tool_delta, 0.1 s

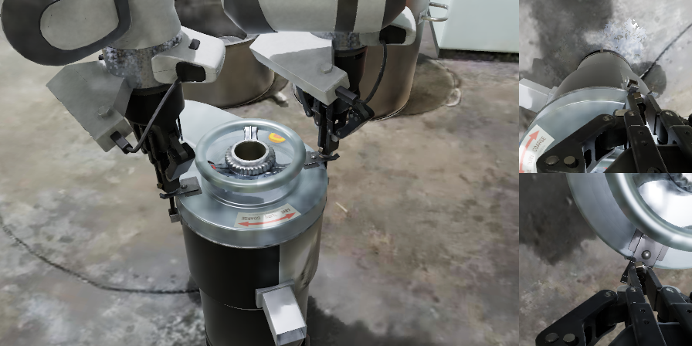R 94 452 590, 0 100 2, -61 -2 79, 13. L -130 456 514, 1 100 1, -61 0 79, 14. Camera 428, -1 66 76, 100 1 0

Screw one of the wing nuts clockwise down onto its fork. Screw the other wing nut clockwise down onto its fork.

R508500502502502531499 L497498500500501532498
